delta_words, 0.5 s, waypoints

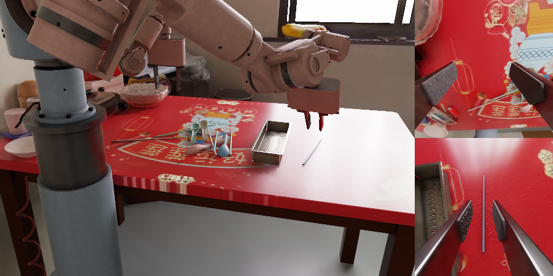R 336 397 1061, 27 85 45, 87 -2 -49, 30. L -154 359 1392, 1 100 4, 95 0 -32, 82. Camera 493, 0 38 92, 100 0 0

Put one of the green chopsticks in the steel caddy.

R left 1 down 3 near 1 tipaway 0 open 1 L right 51 down 17 near 38 tipaway 3 cw 20 tipright 1
